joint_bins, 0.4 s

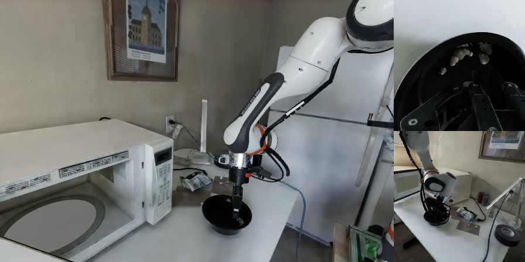R joints -17 17 11 -141 23 144 -53, 419 5 53, -18 31 -93, -39 85 36, 19. Camera 197 563 522, 58 -77 -27, -79 -61 6

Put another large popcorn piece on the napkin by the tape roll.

128 132 130 127 131 133 124 56
